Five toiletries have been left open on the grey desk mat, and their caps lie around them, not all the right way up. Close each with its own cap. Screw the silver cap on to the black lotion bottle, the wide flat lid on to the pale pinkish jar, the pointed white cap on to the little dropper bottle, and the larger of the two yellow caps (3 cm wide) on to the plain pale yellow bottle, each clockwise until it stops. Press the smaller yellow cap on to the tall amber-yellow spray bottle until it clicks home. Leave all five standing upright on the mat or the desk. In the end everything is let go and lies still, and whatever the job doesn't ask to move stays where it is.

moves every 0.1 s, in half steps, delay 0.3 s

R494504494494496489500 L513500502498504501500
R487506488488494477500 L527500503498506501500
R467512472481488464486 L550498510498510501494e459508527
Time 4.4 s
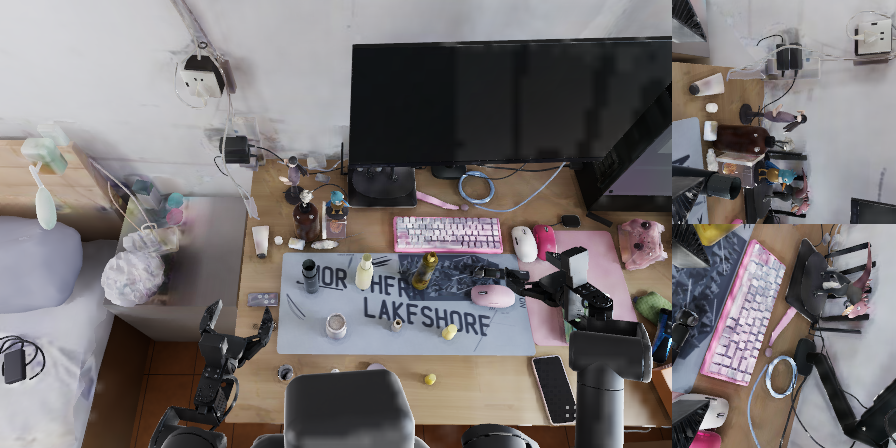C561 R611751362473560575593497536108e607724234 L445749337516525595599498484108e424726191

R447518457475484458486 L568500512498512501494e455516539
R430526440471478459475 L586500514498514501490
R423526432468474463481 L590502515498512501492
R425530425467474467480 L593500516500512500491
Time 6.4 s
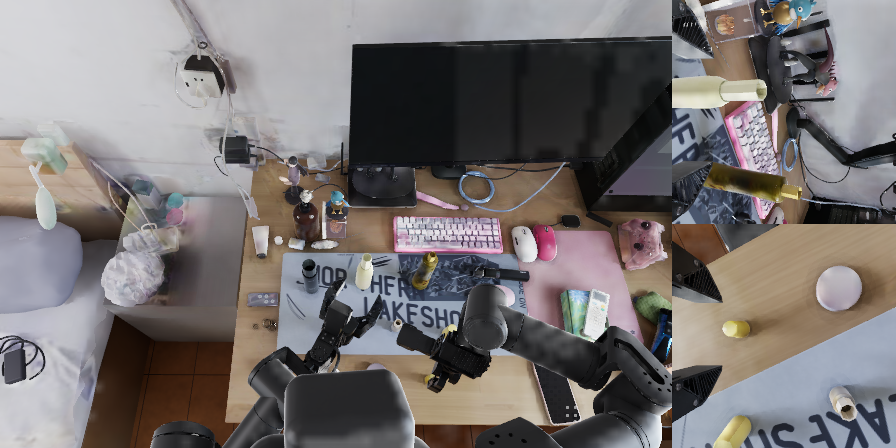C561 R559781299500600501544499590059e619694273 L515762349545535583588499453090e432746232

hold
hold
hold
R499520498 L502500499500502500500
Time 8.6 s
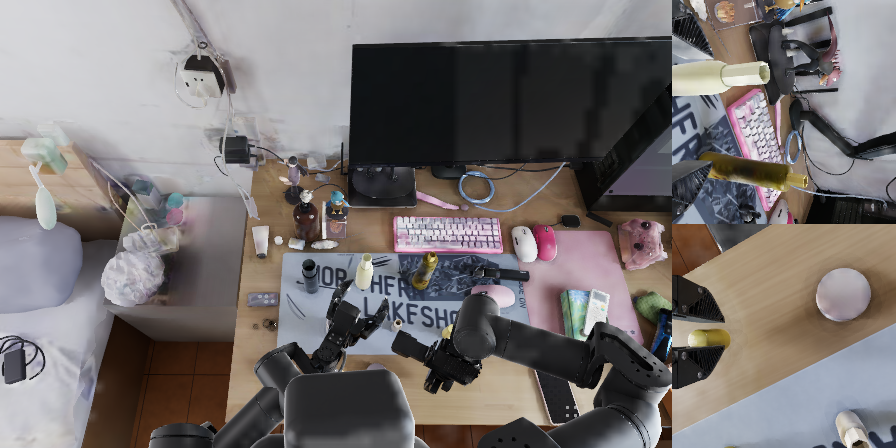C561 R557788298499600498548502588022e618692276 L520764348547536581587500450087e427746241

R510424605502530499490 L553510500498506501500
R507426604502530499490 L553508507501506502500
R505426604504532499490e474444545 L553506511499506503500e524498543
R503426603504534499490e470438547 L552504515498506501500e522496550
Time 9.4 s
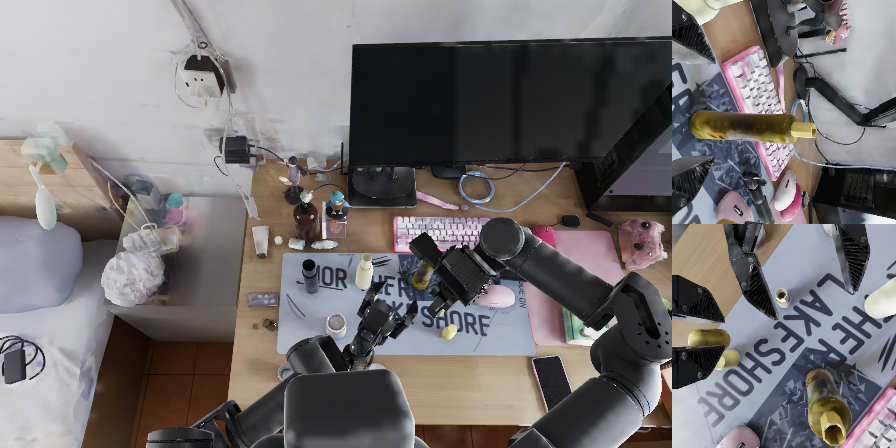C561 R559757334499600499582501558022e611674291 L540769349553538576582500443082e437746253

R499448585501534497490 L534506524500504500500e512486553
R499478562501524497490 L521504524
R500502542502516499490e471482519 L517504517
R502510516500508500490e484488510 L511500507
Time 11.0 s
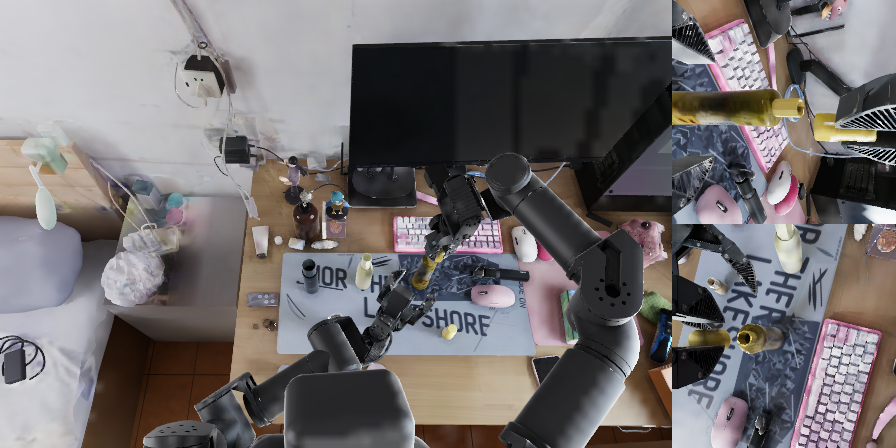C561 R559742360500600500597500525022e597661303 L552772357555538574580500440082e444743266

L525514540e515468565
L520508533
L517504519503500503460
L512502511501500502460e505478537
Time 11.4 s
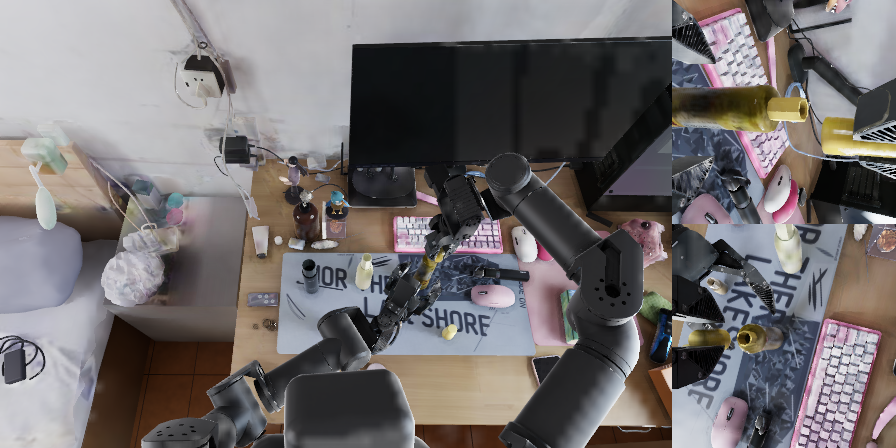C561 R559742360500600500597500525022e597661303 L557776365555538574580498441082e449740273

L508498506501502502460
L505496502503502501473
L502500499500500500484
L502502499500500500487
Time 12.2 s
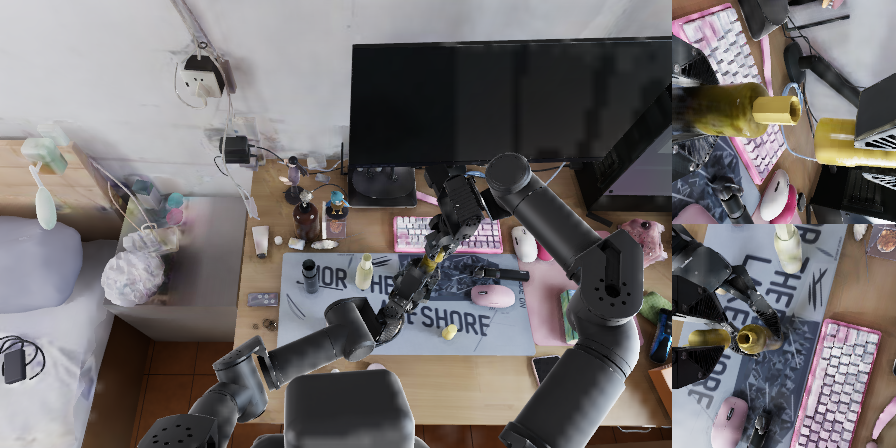C561 R559742360500600500597500525022e596661303 L560777369555538574580500441041e450735283

R495508521
R491516522
R492522520
R494520508 Le495490515
R498516501e491496505 Le493488517
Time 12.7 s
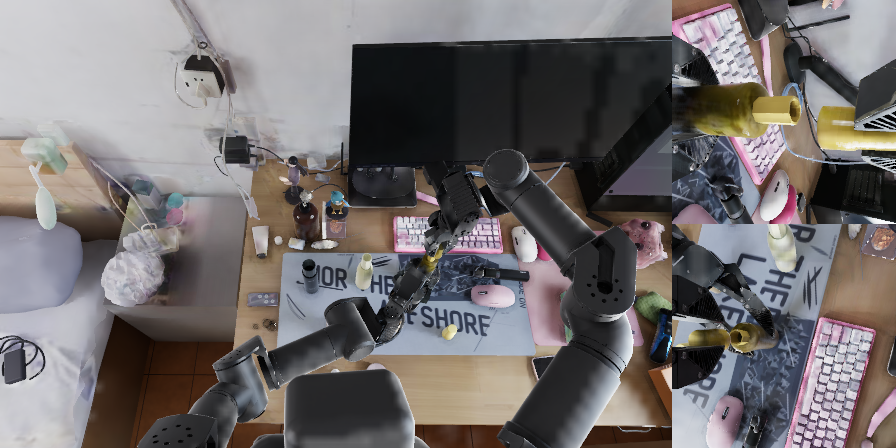C561 R558743363500600500597500525022e594662304 L560777369555538574581500441041e450735283

R499516498e494494502
R502516499 L497502503
R500520500 L497502503
R502526499
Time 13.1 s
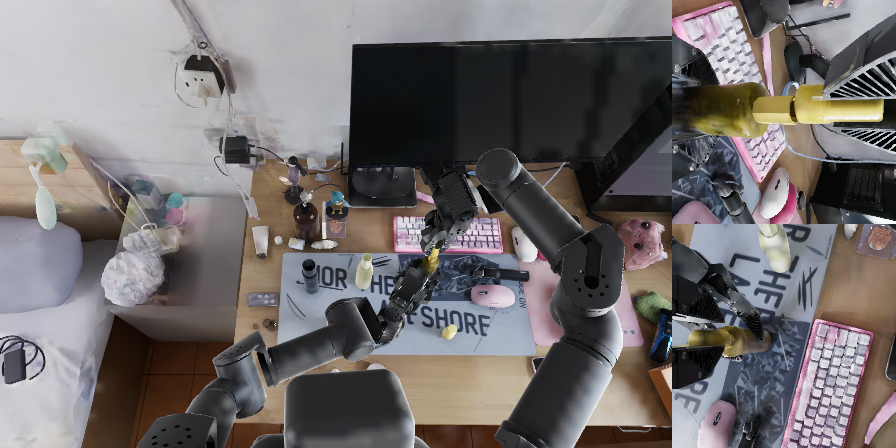C561 R557746365499600500597501525022e591663306 L560777368555538574580500440041e450734285

R503532497 Le496490514
R501530496 Le495490515
R501522497
R501526497
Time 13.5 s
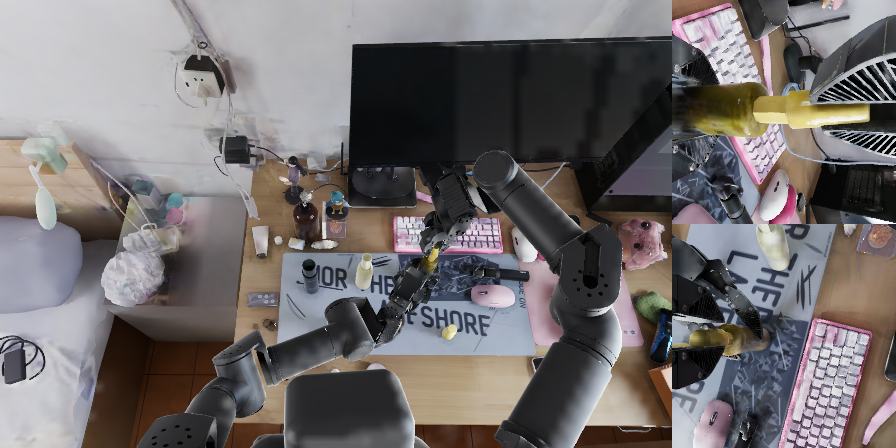C561 R557749366500600500597500525022e591664306 L560777369555538575581499441041e450733285

R502526495e494500502
R502522495e494496502
R503514497
R501516497 Le498492511
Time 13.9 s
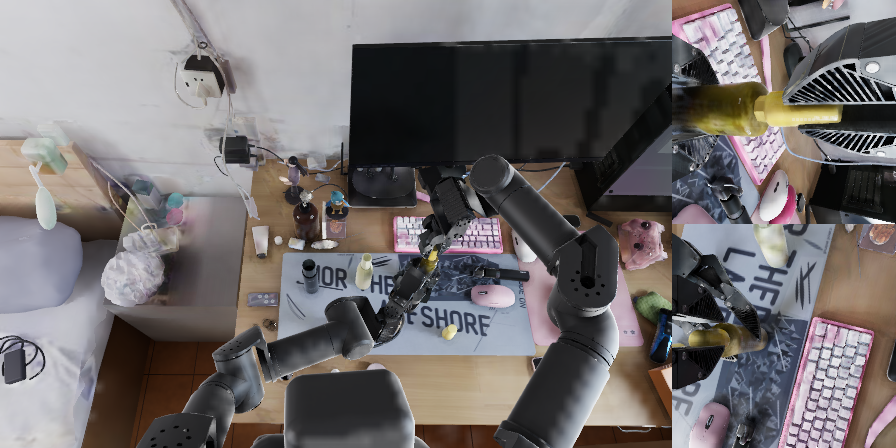C561 R557753366499600500597501525022e591665307 L560777369555538574581500441041e449732287

R501514497 Le496490514
R503514497
R503510497499500498529
R501504497499500498529
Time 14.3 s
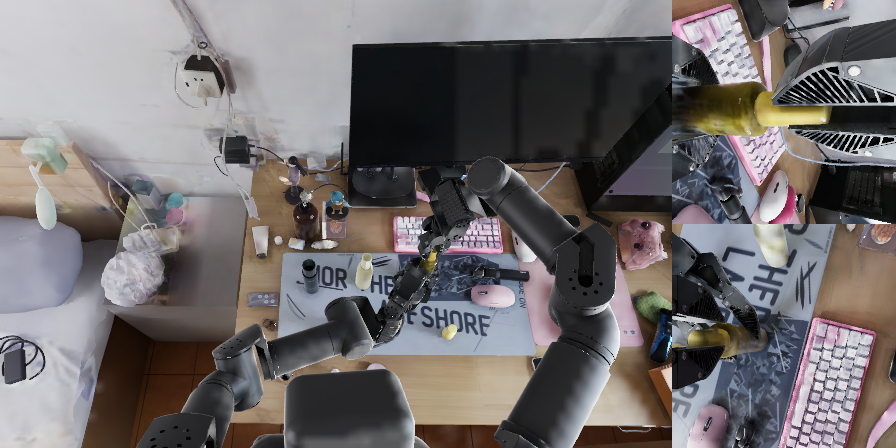C561 R557753366499600500597501525022e591665307 L560777369555538575581500441041e449732288

R501496497497500499523
R499492498498500501508
R502496499
Re499488498
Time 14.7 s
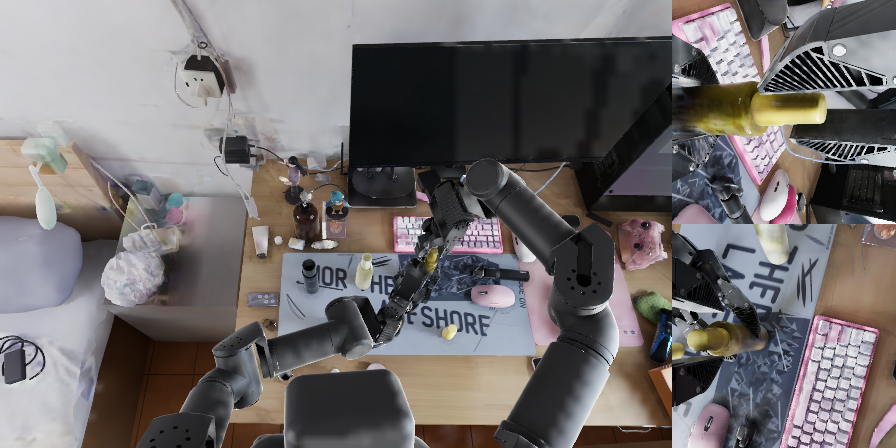C561 R557755365500600500597500525045e591665307 L560777369555538574580500441041e449731288

Re499488498
hold
hold
hold
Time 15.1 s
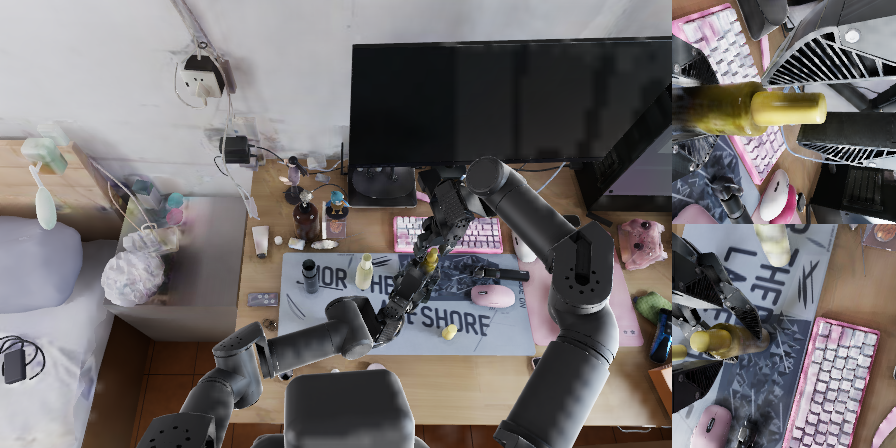C561 R557754365500600499597501524049e590664307 L560777369555538574580500441041e449731288

hold
R499478498500494500500 L500500500500500500538
R499454496502488499500 L500500500500500500538
R505450485502464499500 L501498502500500500530
R511460471500440500500 L499496503500500500513
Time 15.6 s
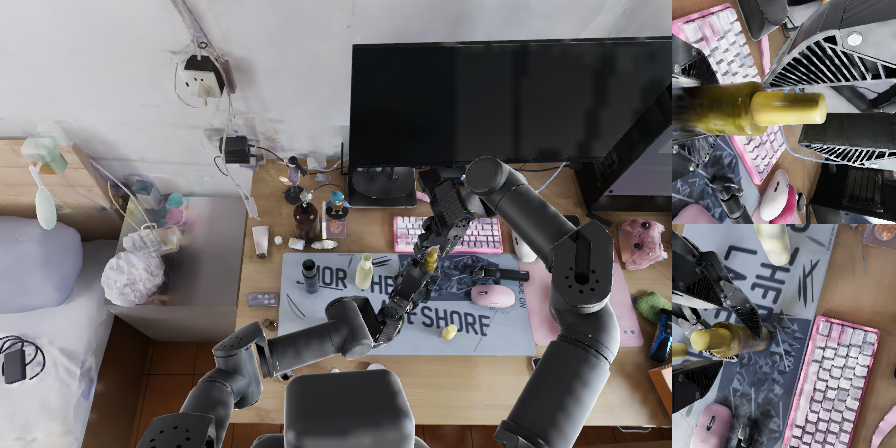C561 R558753365500600499597500525049e590663307 L560777369555538574580500441044e449731288

R511488454499428503508 L488488489
R510510439499422504508e568494452 L478480474
R524526426501406502510e586476431 L459472457502498499500
R530534417500390500506e596468411 L450466442500496500500
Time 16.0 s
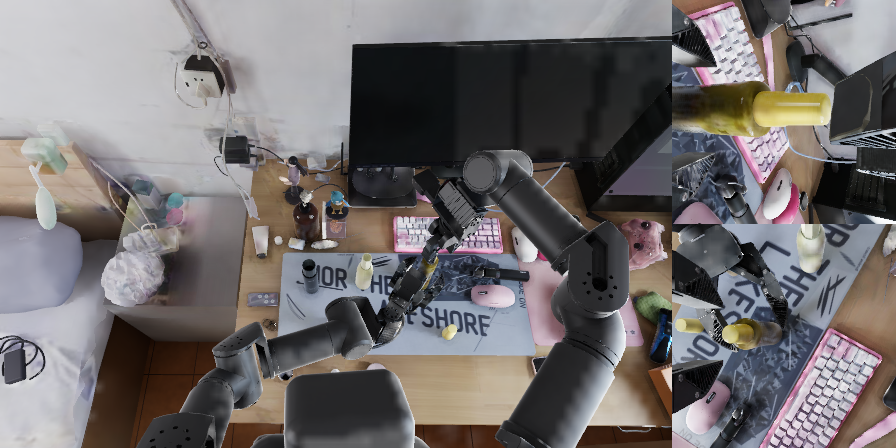C561 R560746361502600500585499553050e593661305 L560777368555539574580500440077e447731288

R531546402497376499506e599472397 L432466441498492501500
R529558386493364498500e600486388 L420462448498488501500
R529568373490358495500e595504384 L408472463498486501500
R534576369489356493500e586522384 L401480473497486499500
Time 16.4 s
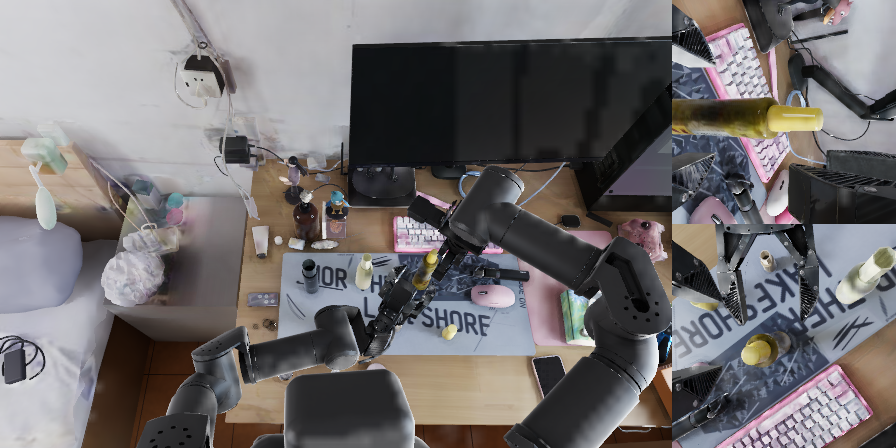C561 R563750355500600504554497584060e604659296 L550772359552539576582500443077e436733286

R535586371489360493500e573536395 L395498486496484501500
R539590382489368493500e555544415 L394510493496482501500
R538592404491390493500e532540446 L409518507498484501500
R538588427494410496500e515530476 L423526517498486501500
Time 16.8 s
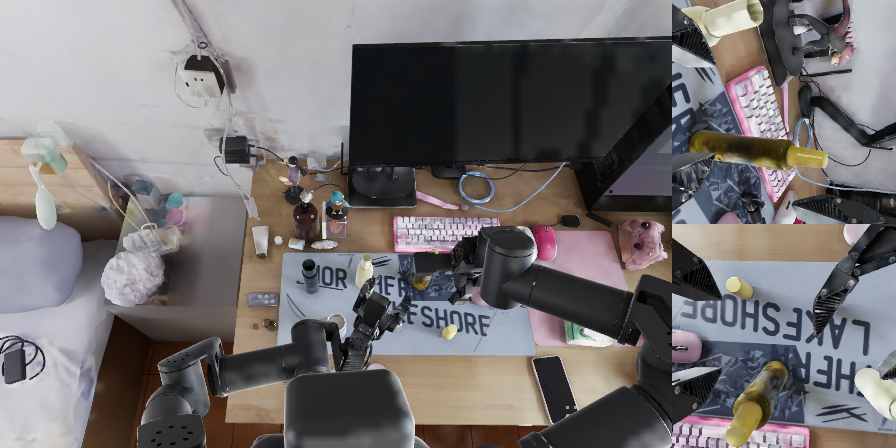C561 R567759344498600505484495599062e617659281 L531769351544542579587500451077e421733280

R526572455495450498500 L454522527500490500500e486504479
R513552483497480499500 L479518531e502508489
R504528494498492501500 L494508519
R502510495 L498498511
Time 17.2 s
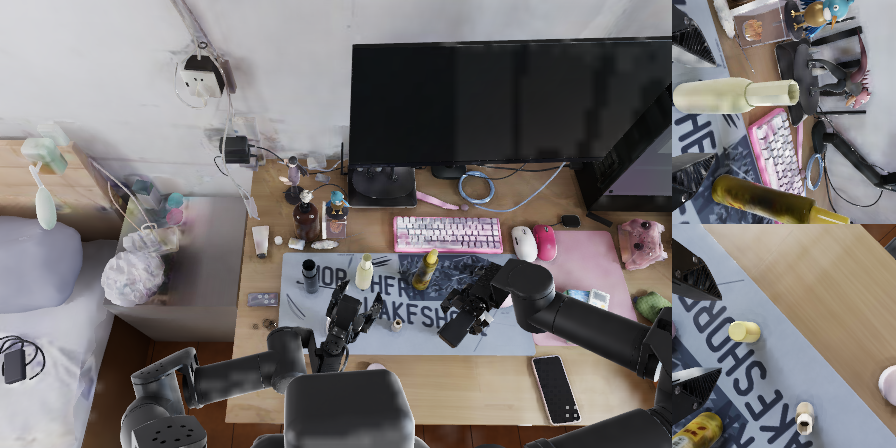C561 R572774329500600501424499565062e622665272 L514773352536544582592500460077e411732275

R500502500 L500494506
L500494506
L499494504
L499492504
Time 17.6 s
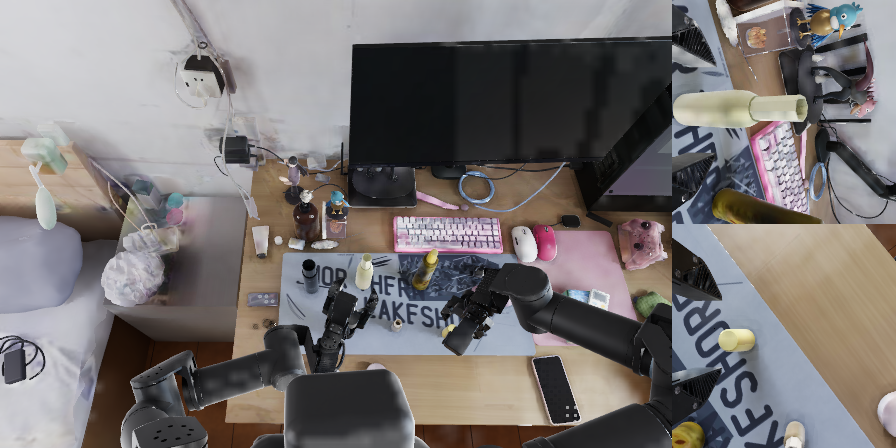C561 R573779327500600500420500560062e621665275 L513776355534545583592500461077e412733274

L499492504
L499494504
L499494504
L500492506
L500492506
L499492504
L499494504
R500522500 L506500528
R498542501 L514504550501496497500
R501552496 L518506562
R502554495 L518512557
R502546495 L512512547
R504538494 L508508540
R503524497499498498460 L506502528504498499460
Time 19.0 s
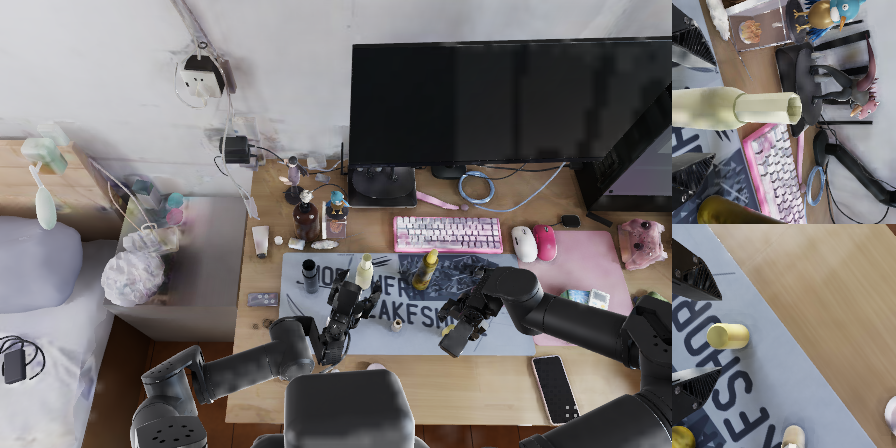C561 R572787328499600500420499561062e619667279 L516779363534545583593499462077e417734277

R504516499501500497460 L503496520504498499460
R503508501502500499462e501510497 L502494512502500499460
R499502498500500500480 L501492508502500499477
R497500497498500501487 L500492506502500499486
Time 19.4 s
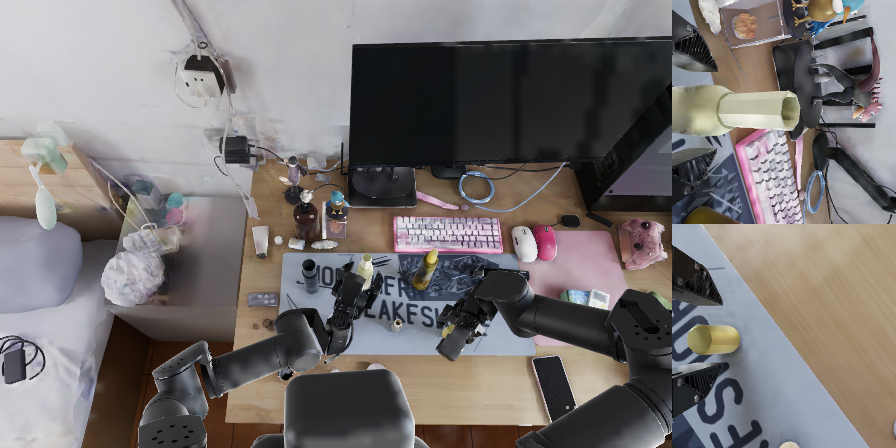C561 R573793327500600500420500560044e617669282 L518782369534544583593500463060e421734279

R499500498498500501487 L500492506502500499486
R499478498500494500487 L498492507502500499486
R497454499500488500490 L498492507
R487438511500462500490 L498492507
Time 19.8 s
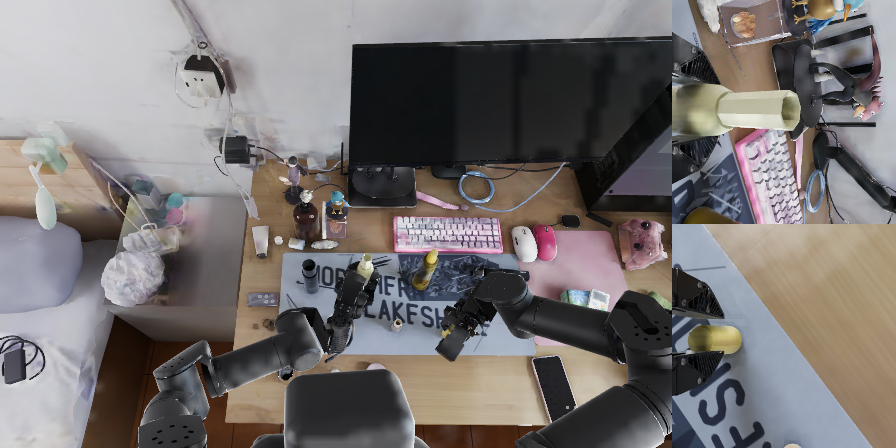C561 R573794327500600501420500561030e618669282 L518782369534544583593500462043e421734279

R478432521502438499490 L498492507
R465438534502422499490e470472540 L498492507
R453448542502414499490e452476562 L499494504
R442456546502412499490 L499494504
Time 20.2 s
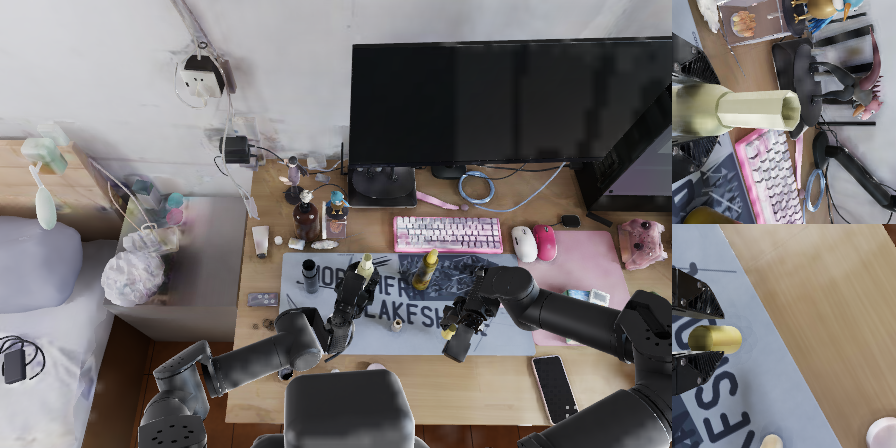C561 R571785327500600499410500543030e617666282 L518782369534544583593500462043e421734279

R440460545502412499490 L499496503
R436458546502414499490 L499496503
R434456547501414497490 L499496503
R428452547502416499490e423492551 L499496503
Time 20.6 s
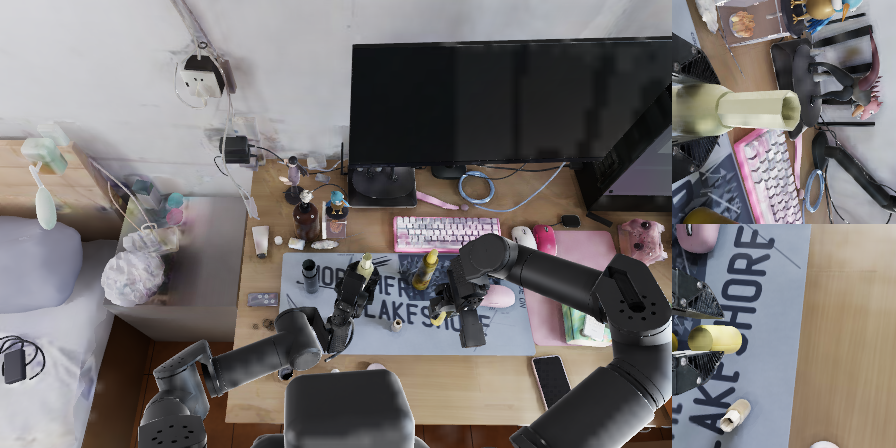C561 R561775334500600500402500481030e607660293 L518782369534544583593500462043e421734279

R425452546500416500490e431496539 L499496503
R419450541500418500490 L501496502
R419446540500420500490
R422440538502420499490
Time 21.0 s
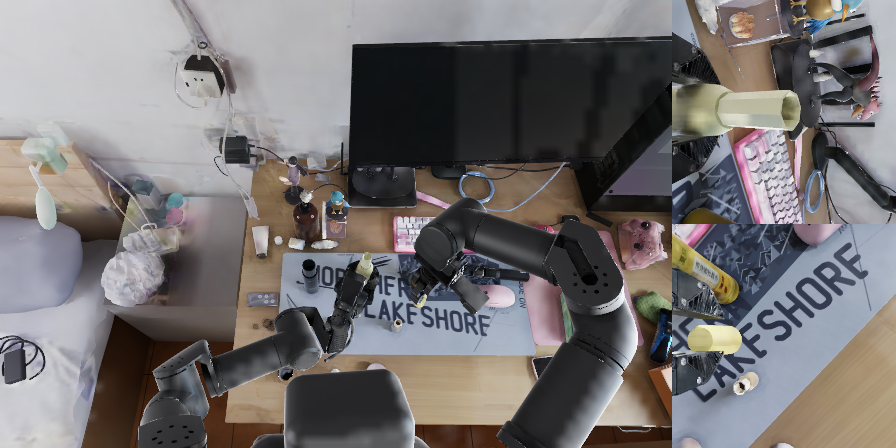C561 R548767343500600500432500426030e591655305 L518782369534544583593500462043e421734279

R426438541502420499490
R429438540502422499490
R430440542504424499490
R436448540503432497490
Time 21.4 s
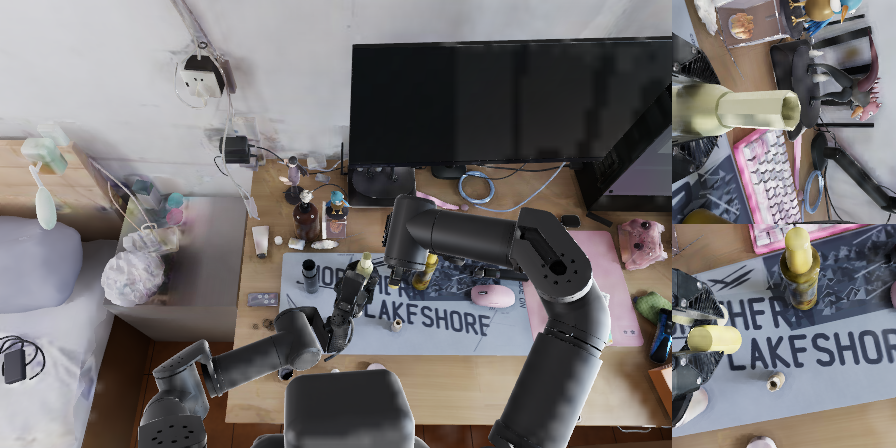C561 R531756351499600499486499401029e578649309 L518781370534544583593500462043e421734279

R443458537501440497490
R459482529502458499490e482510509
R474504522503474501490e491522510
R485510505499488503490
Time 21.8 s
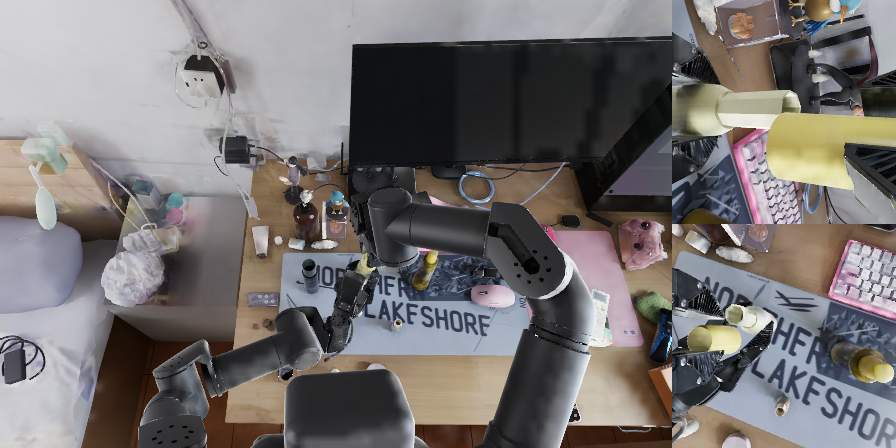C561 R516745358500600499539499408029e569642309 L518781370534543583593500462043e421734279

R499504503
hold
hold
R510500509 L500500500500500500506
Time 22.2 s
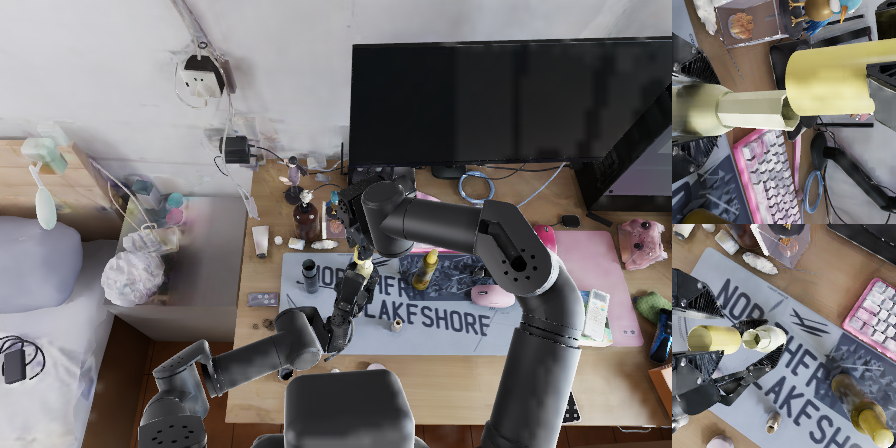C561 R511744362500600500554500416029e566644311 L518781370534543583593500462043e421734279

R521500518501500497490
R528506518
R524512515
R516514509
R508514504e512516504
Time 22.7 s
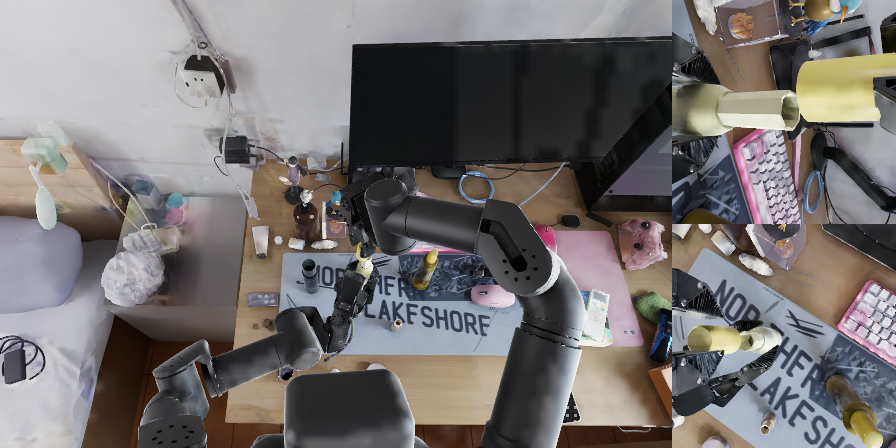C561 R513744364500600500555500416029e567645311 L518781370534543583593500462043e421734279

R503516501e510518505
R499518498
R500526500
R501532502
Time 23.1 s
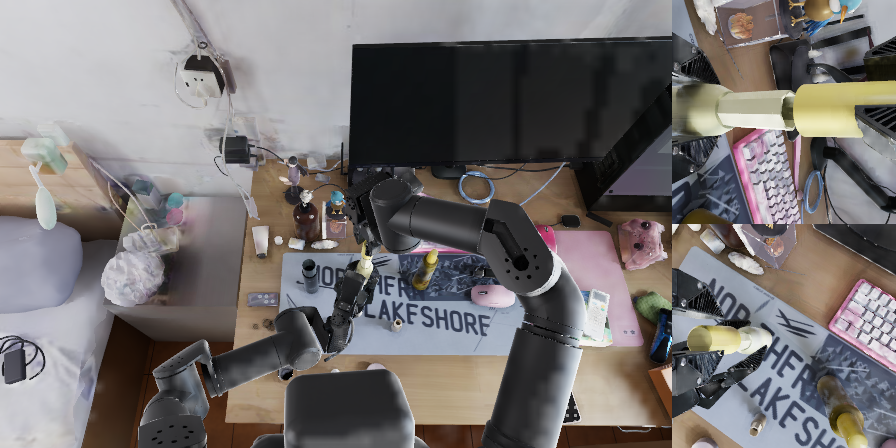C561 R516747365501600500555500416029e568647311 L518781370534543583593500462043e421734279

R501536502
R503536503
R503532503
R501528502
